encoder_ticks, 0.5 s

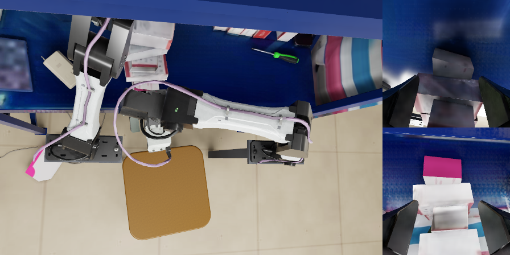R joints 80 123 108 -66 11 -110, 146 136 112, 22 12 -97, -17 98 8, 86. L joints -20 126 111 -71 -10 -30, 397 179 91, 13 13 -98, 20 -97 -10, 86. Camera -28 197 849, 12 -23 -96, 1 -97 24
2957,3449,3272,1301,2176,796,86,1825,3482,3316,1244,1938,1704,86

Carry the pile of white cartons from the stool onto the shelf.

2960,3450,3271,1301,2174,798,87,1821,3460,3325,1229,1935,1695,87
